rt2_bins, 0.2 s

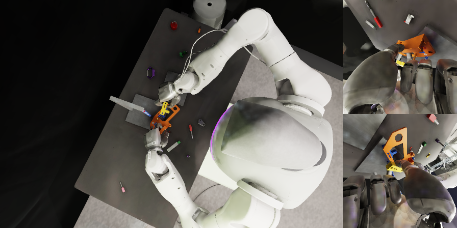R 438 -3 110, -5 34 -94, -99 -14 0, 20, tips -50 -73 198, -48 -99 197, -29 -70 100, -9 -76 95, 8 -85 85. L 390 113 85, -15 -45 -88, 95 -31 -1, 14, tips -43 85 191, -41 107 191, -23 78 97, -4 79 90, 17 85 83. Camera 347 107 1089, 4 -9 -100, -90 -44 0

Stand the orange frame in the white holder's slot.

0 128 128 125 128 128 128 255 128 128 128 128 128 128 128 128 128 128 128 128 128 128 128 128 128 128 128 128 128 255 128 128 128 128 128 128 128 128 128 128 128 128 128 128 128
